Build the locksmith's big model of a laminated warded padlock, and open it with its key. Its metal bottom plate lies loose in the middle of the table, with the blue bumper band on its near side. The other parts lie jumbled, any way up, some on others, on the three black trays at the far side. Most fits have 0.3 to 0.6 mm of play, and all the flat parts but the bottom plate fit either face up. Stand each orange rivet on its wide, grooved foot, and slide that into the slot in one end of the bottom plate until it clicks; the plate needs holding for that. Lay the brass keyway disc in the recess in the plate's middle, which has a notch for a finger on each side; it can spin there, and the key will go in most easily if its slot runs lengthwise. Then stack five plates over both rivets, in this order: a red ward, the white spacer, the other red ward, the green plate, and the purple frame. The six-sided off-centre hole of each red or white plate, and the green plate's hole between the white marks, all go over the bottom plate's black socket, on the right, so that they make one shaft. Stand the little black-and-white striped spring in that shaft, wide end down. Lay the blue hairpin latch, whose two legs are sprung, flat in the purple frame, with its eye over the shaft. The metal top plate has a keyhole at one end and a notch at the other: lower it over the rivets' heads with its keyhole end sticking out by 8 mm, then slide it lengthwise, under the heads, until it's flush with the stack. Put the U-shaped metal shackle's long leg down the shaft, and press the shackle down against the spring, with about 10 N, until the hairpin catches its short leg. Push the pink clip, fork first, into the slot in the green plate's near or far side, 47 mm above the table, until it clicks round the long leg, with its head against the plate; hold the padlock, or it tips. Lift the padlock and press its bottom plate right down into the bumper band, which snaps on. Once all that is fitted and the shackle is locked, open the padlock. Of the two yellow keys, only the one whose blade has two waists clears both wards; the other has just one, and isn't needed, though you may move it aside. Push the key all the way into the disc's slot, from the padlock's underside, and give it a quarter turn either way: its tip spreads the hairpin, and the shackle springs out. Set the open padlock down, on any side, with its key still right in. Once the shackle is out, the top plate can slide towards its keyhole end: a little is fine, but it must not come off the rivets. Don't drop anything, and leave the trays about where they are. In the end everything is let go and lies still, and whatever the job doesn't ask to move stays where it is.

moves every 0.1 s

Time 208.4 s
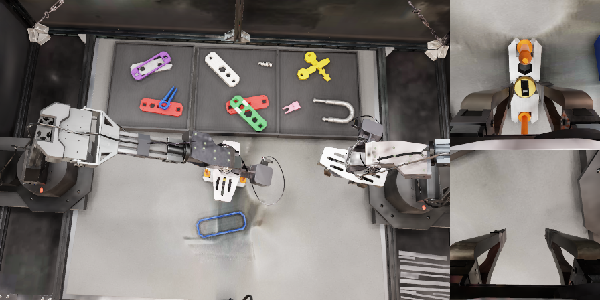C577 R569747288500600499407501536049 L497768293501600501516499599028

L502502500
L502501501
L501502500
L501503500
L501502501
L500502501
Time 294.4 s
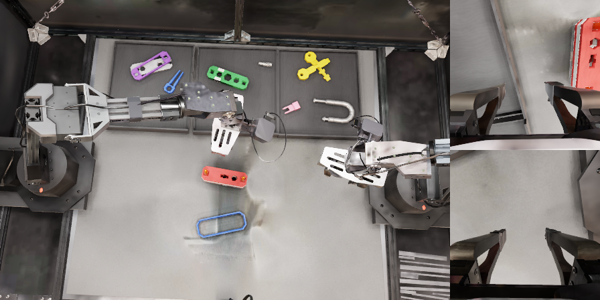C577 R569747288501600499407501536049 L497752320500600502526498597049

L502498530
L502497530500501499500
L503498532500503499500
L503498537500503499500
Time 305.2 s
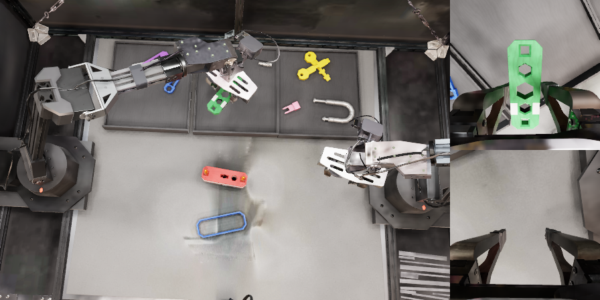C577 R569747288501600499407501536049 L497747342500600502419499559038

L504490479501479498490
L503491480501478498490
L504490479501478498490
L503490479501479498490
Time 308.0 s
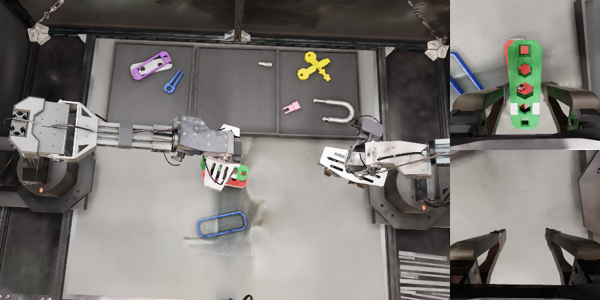C577 R569747288501600499407501536049 L499746293498600499472498404038

L501502493500493500490
L500504494500494500490
L500505493500494500490
L500506493500495501490
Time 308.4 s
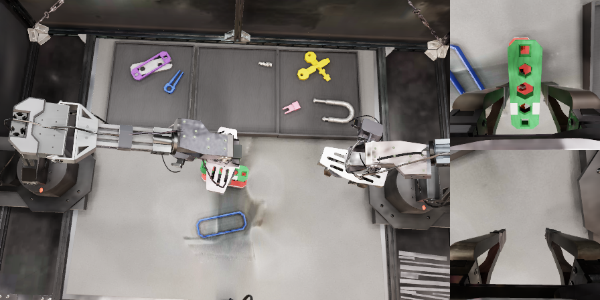C577 R569747288501600499407501536049 L499747292499600499480499402038

L500505495500497501490
L500503496
L500502497
L500502498
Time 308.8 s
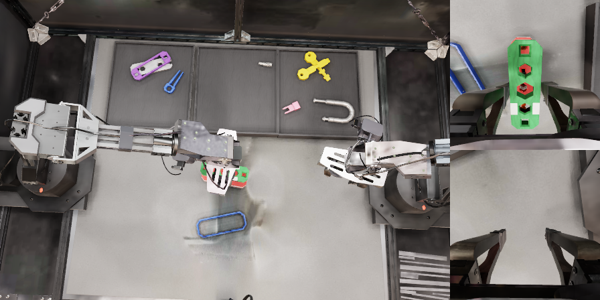C577 R569747288501600499407501536049 L499748291499600499482499402038

L500502497
hold
hold
hold
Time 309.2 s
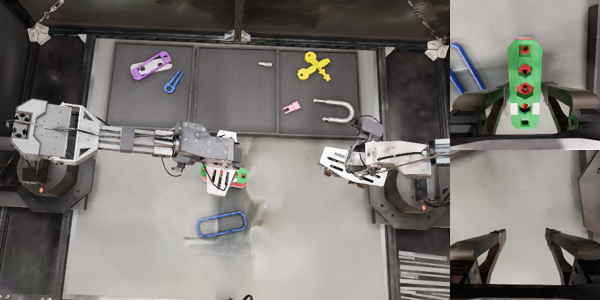C577 R569747288501600499407501536049 L498748291498600499482498402038

hold
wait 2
L501501501502500498490
L499503502503500498490
L499504501
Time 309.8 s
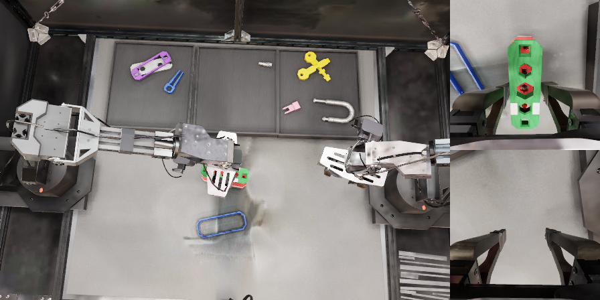C577 R569747288501600499407501536049 L499749291499600500482500402038

L497503501
L497502501
L497503501
L498504501
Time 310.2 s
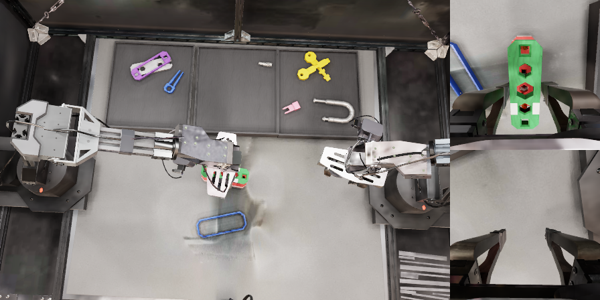C577 R569747288501600499407501536049 L499750291500600501482501402038

L498505501
L497507501
L497508501
L496510501
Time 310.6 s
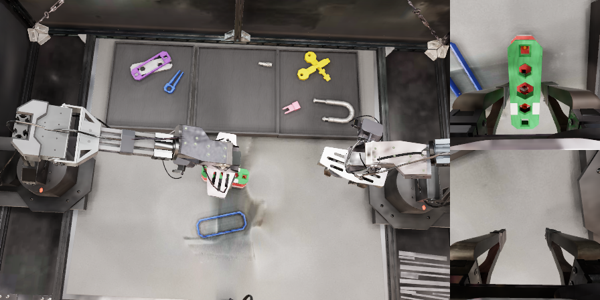C577 R569747288500600499407501536049 L499751291501600501482501402038

L497510501
L497511501
L498510501
L497511501
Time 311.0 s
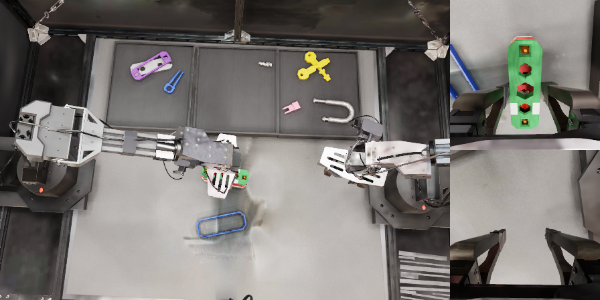C577 R569747288500600499407501536049 L499754291500600501482501402038

L497510501
L497511501
L498509501
L497510501
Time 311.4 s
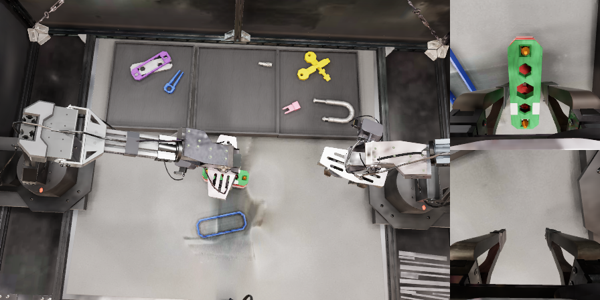C577 R569747288500600499407501536049 L499756291500600501482501402038

L497510502
L496510502
L497508501
L497506502
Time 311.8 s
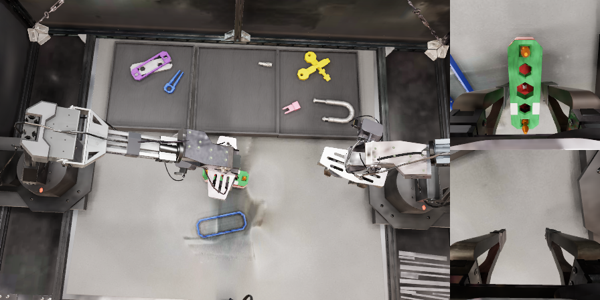C577 R569747288500600499407501536049 L499758291500600501482501402038

L497504502
L497504502
L496504501
L496504502
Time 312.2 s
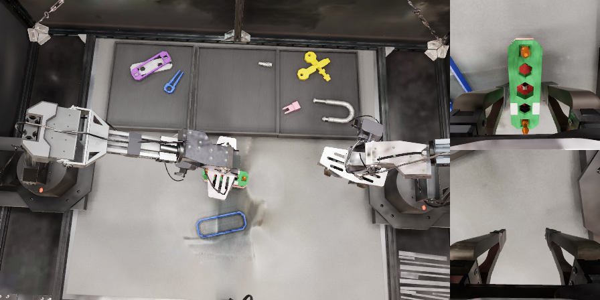C577 R569747288500600499407501536049 L499759291500600501482501402038

L497502502
L498501501
hold
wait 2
L499500500500501500514
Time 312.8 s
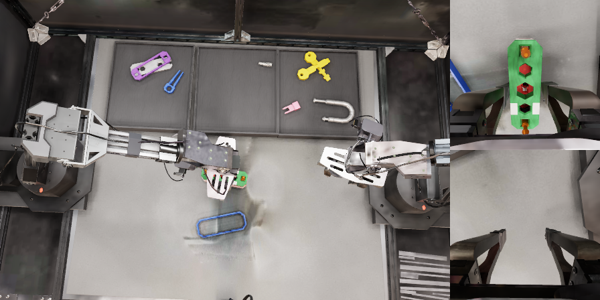C577 R569747288500600499407501536049 L499760291500600501482501402038

L500499500500500500513
L500500500500500500510
hold
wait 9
L501477500
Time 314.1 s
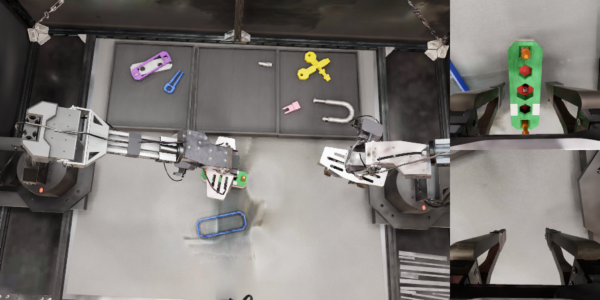C577 R569747288500600499407501536049 L498759291499600501482501402049

L501454500
L492447514500495499500
L482453528499490498500
L477472537499489499500
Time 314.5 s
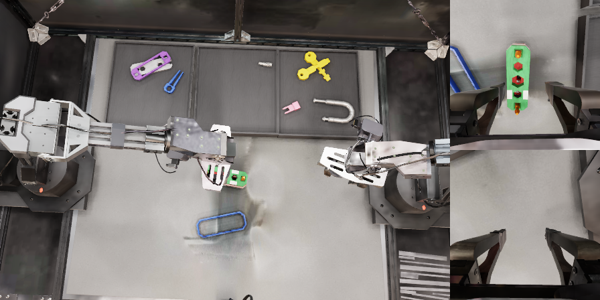C577 R569747288500600499407501536049 L495744296500600501487501401049

L473488540500489500500
L473497537500489500500
L482499523500493500500
L482500524499493500500
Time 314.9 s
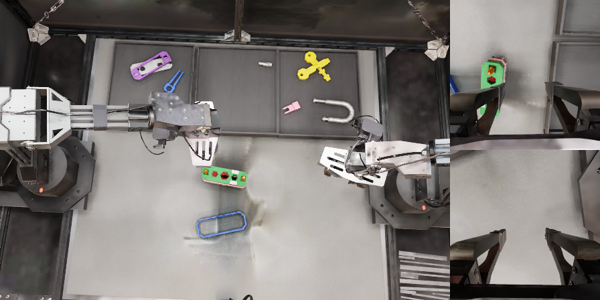C577 R569747288500600499407501536049 L488742308500600501498501400049

L479501527500493501500
L474501534500491501500
L482501525500494500500
L481501524500494501500
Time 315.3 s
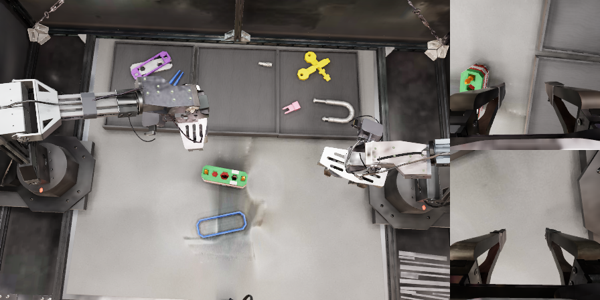C577 R569747288500600499407501536049 L482742317500600500508500400049

L478501527499494501500
L474501534499492501500
L481501526500493500500
L481502524500493501500
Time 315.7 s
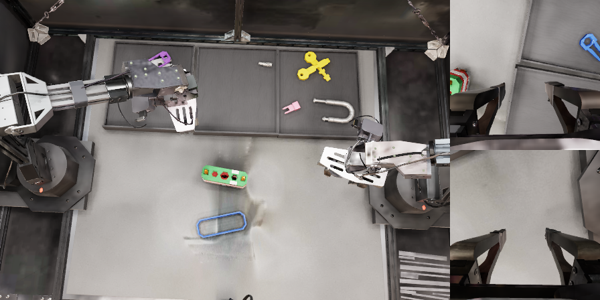C577 R569747288500600499407501536049 L476742327500600500516500401049

L479502526499493501500
L474502533499491501500
L480502524499494501500
L481501523500494500500
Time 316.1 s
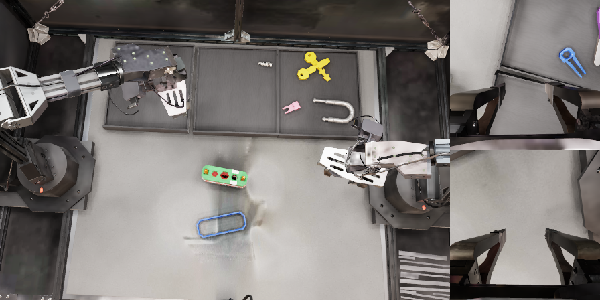C577 R569747288500600499407501536049 L470742337500600500524500403049

L479502526499493501500
L475502533499491501500
L481502524499494501500
L481502523500494501500
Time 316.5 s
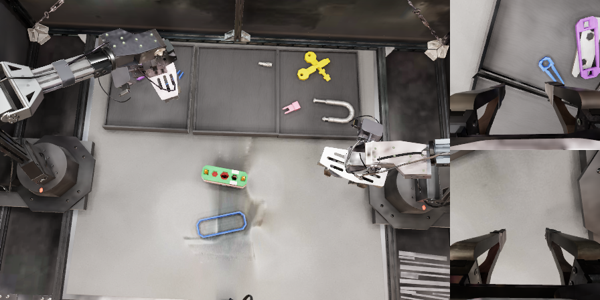C577 R569747288500600499407501536049 L464742346500600499532499405049

L479502525499494501500
L474502533499491501500
L481501524499493500500
L483501524500494500500
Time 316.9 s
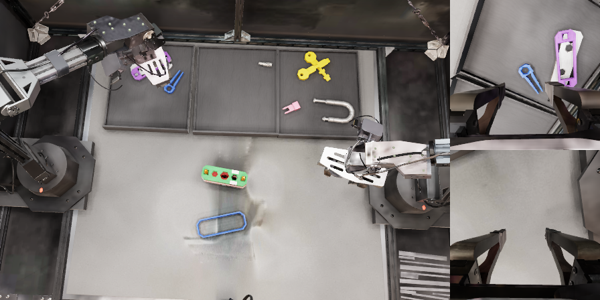C577 R569747288500600499407501536049 L457742355500600499540499408049

L482502527500493501500
L477502535499491501500
L482503526499494501500
L484511524499494500500
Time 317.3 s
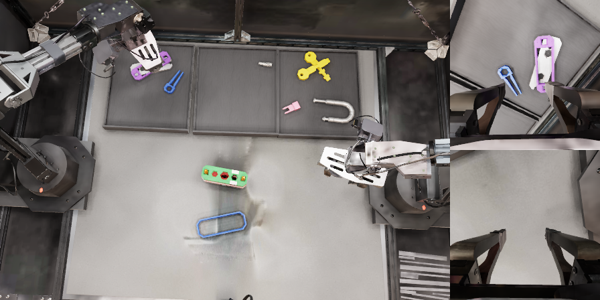C577 R569747288500600499407501536049 L451742365500600499548499412049

L485519524500493500500
L482523526499492501500
L486517519499494501500
L493518510499496501500
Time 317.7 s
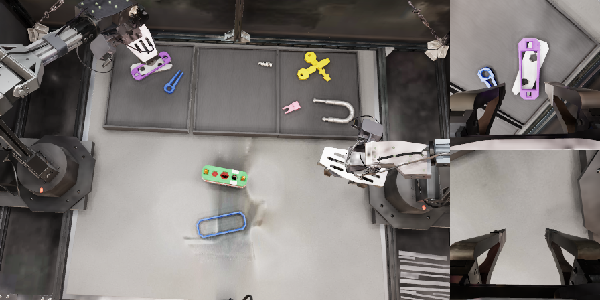C577 R569747288500600499407501536049 L446748372500600498554499416049

L498521505
L498522503
L497522500
L495519499
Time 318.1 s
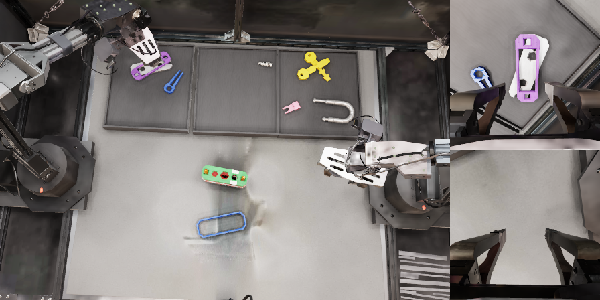C577 R569747288500600499407501536049 L447753373500600499554499416049

L495517499
L495515499
L495515500499498501500
L496514500
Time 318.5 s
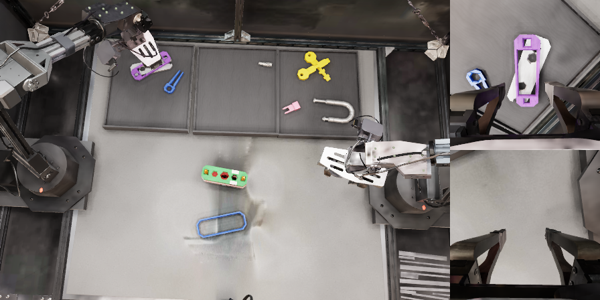C577 R569747288500600499407501536049 L447757373501600500555499416049

L496514500
L496511499
L495508498
L495506498
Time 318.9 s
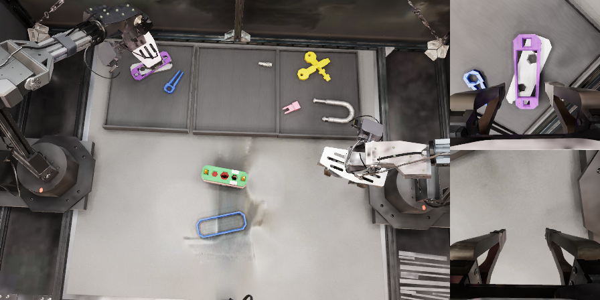C577 R569747288500600499407501536049 L447758373501600500555499416049

L495506498
L495506498
L496505499
L496504499
L497504499
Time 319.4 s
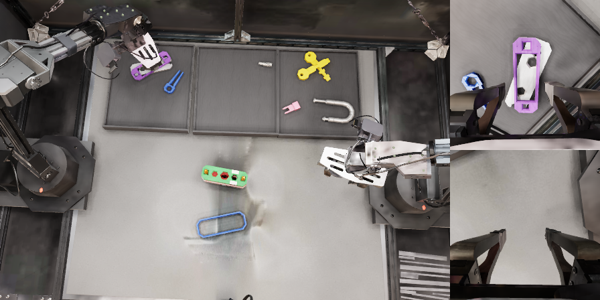C577 R569747288500600499407501536049 L446760373500600499556499417049

L499502499
hold
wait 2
L500505500
L500509500
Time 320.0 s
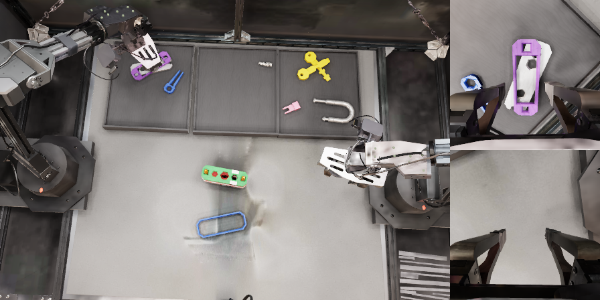C577 R569747288500600499407501536049 L446761373500600498556499417049

L500508500
L501507500
L500508500
L500508500
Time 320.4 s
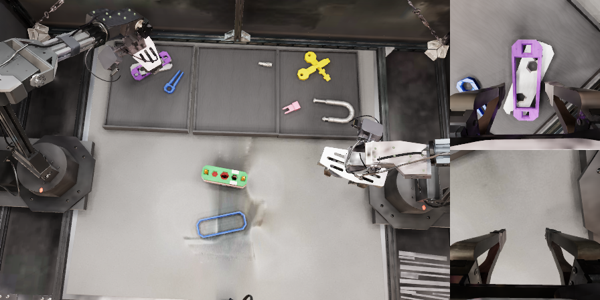C577 R569747288500600499407501536049 L446764373500600498556499417049

L500508500
L500506501
L500504500
L499503500
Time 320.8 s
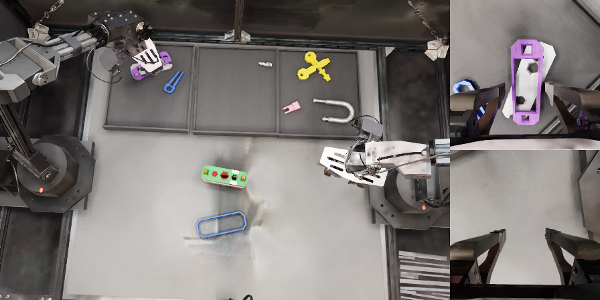C577 R569747288500600499407501536049 L446766373500600498556499417049

hold
hold
hold
hold
L501500500500500500460
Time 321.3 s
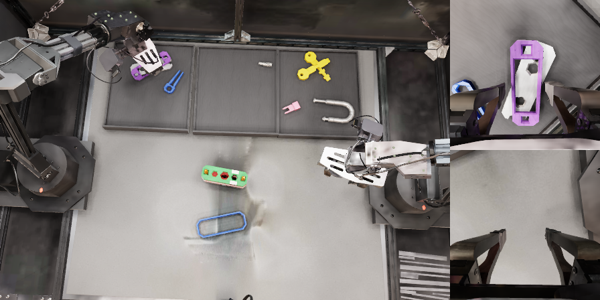C577 R569747288500600499407501536049 L446766373500600498556499417043

L501500500500500500460
L500500499499500500464
L500500500500500500464
L500500500500500500464
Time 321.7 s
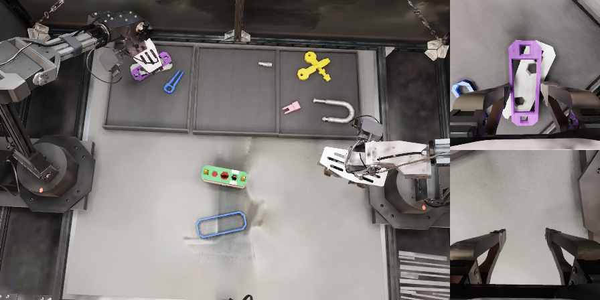C577 R569747288500600499407501536049 L446766373499600498556499417037

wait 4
L500477500
L500455499
L503436501501505499490
L505429502502509499490
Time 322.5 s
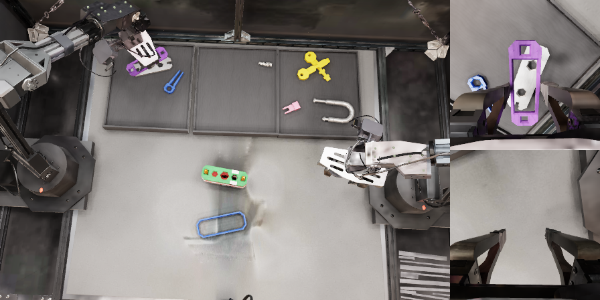C577 R569747288500600499407501536049 L445753372498600496554498416037

L514448490502511498490
L522468478502510498490
L528480471502511498490
L530487467502511499490
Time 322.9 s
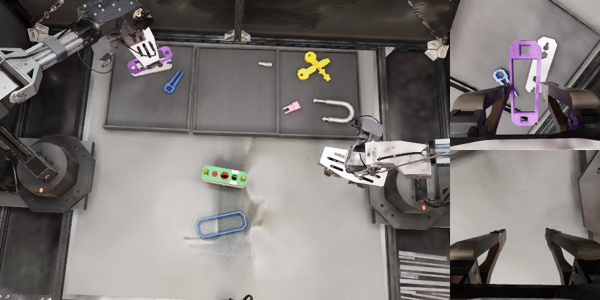C577 R569747288500600499407501536049 L451743365498600497544498410037

L528493465502509499490
L527495464502509499490
L518495476501507499490
L518496476501507499490
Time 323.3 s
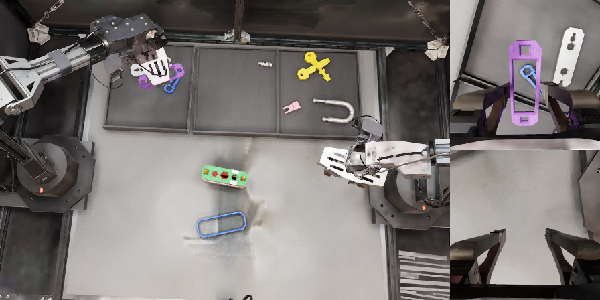C577 R569747288500600499407501536049 L458743354498600497536498407037

L520496473501507499490
L526496465501510499490
L520496474501507499490
L518496476501507499490
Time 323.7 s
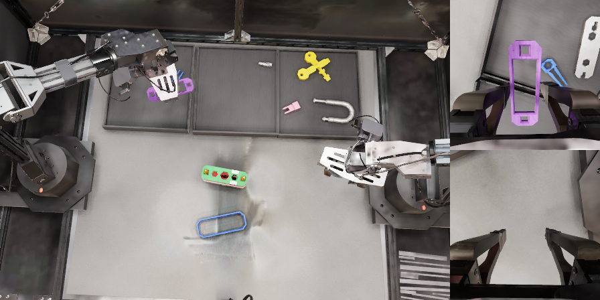C577 R569747288500600499407501536049 L464743344498600497528498404037

L520496472501507499490
L525496465501509499490
L519496474501508499490
L519497476501507499490
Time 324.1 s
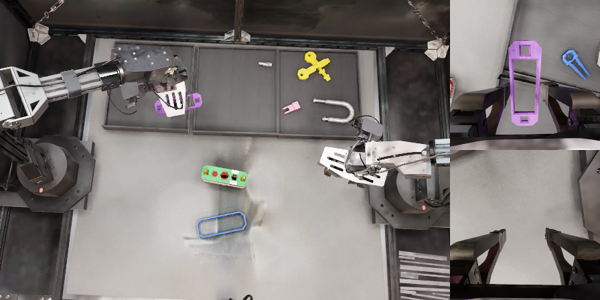C577 R569747288500600499407501536049 L469742335498600498520498402037

L523497474501507499490
L528497466501509499490
L522497474501508499490
L521496475501507499490
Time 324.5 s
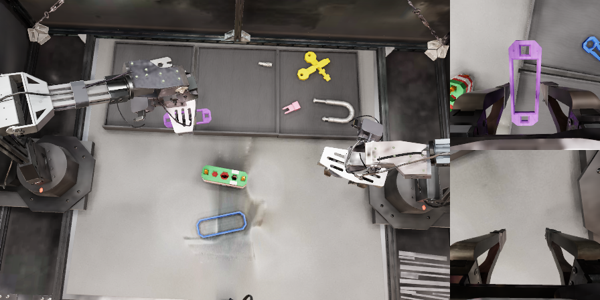C577 R569747288500600499407501536049 L475743325497600498513499401037

L523497474500507499490
L528496466500509499490
L521497474500507498490
L521496474501507498490
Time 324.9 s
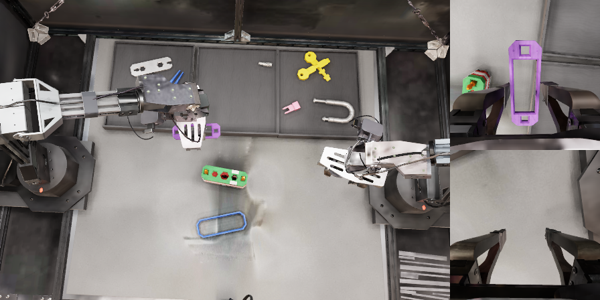C577 R569747288500600499407501536049 L481743316497600498505498400037

L524496471501507498490
L529496464500509499490
L521496473500508499490
L521496475500507498490
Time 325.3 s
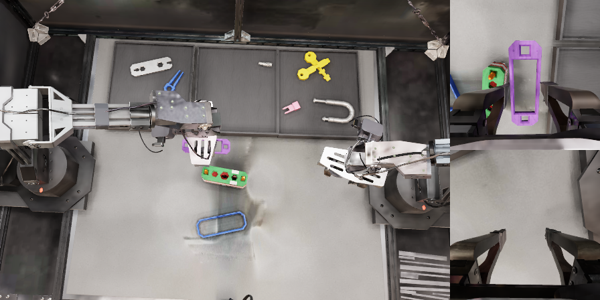C577 R569747288500600499407501536049 L488743307496600499496499400037

L523495473500507498490
L524495469500508498490
L521496471500507498490
L517500478500505498490
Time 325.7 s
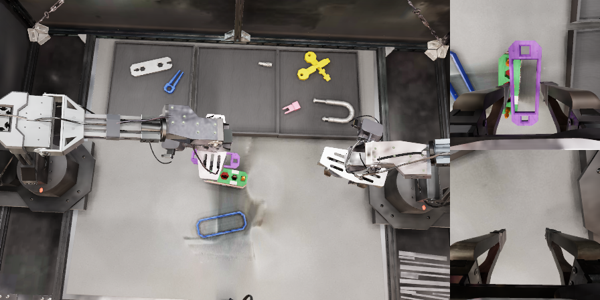C577 R569747288500600499407501536049 L493743298497600499489498401037

L514503483500504498490
L512504485500504498490
L511503486500504498490
L510501489501503498490
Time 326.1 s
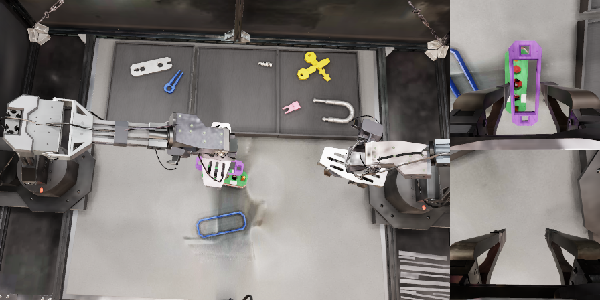C577 R569747288500600499407501536049 L496746295496600499486498401037

L510500489500503498490
L510499489500503498490
L509500490500503498490
L509500490500503497490
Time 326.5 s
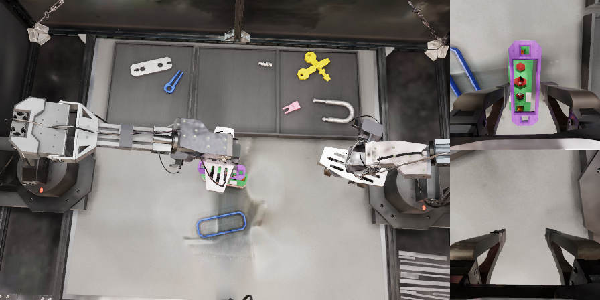C577 R569747288500600499407501536049 L497748293496600499484498401037

L508497491500503497490
L507496493500502498490
L506495494
L504495495
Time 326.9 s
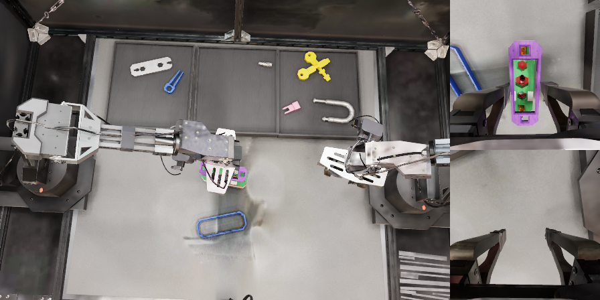C577 R569747288500600499407501536049 L498749292496600499484499401037

L505494495500502498490
L505494495500502498490
L504494495
L502496497
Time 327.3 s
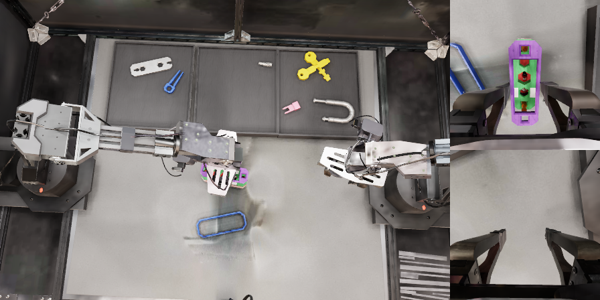C577 R569747288500600499407501536049 L499748291497600499483499402037

L502497499
hold
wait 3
L498501501501500498490
L497503501
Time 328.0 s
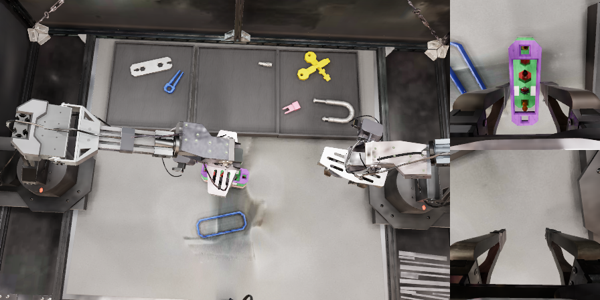C577 R569747288500600499407501536049 L499748291499600499482499402037

L496504500
L496504500
L497504500
L497503500
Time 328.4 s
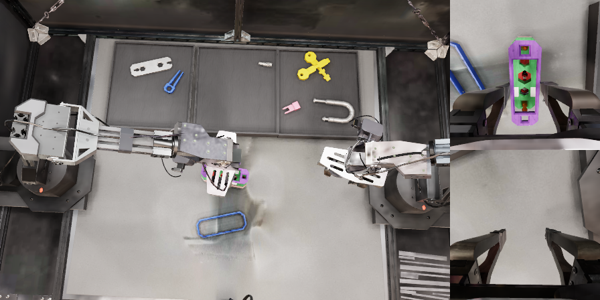C577 R569747288500600499407501536049 L499749291500600499482499402037

L497505500
L496506500
L496508500
L496509500
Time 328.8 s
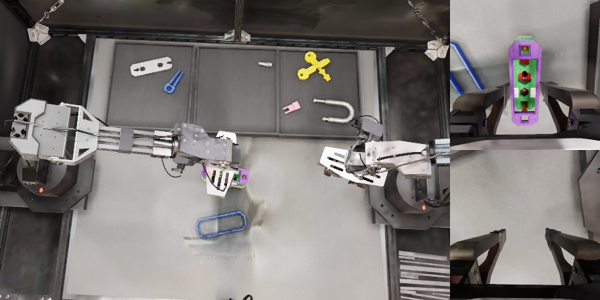C577 R569747288500600499407501536049 L499750291500600499482499402037

L497510500
L497510500
L496513500
L497515500
